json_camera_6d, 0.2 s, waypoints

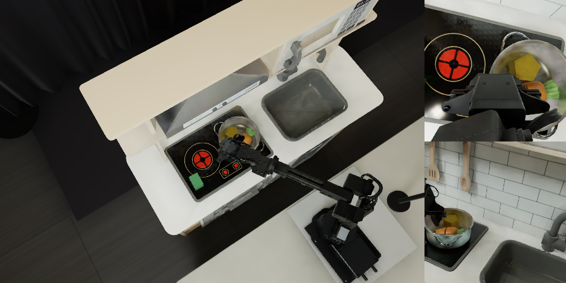R 41 19 949, -22 -5 97, 72 -69 12, 25. Camera 953, 1 -31 -95
{"arm": {"position": [0.041, 0.019, 0.949], "rotation": [-0.662, -0.726, -0.186, 0.717, -0.686, 0.123], "gripper": 0.025}}

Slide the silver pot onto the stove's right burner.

{"arm": {"position": [0.041, 0.012, 0.918], "rotation": [-0.670, -0.717, -0.194, 0.708, -0.695, 0.124], "gripper": 0.026}}
